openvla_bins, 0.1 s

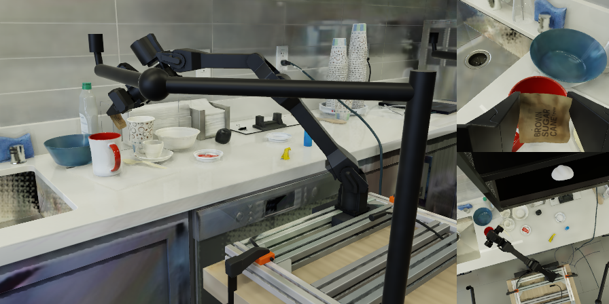R -307 -111 1146, -80 49 33, 22 -27 94, 37. Camera 397, 0 -96 -28

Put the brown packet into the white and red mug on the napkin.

124 130 130 129 127 131 96
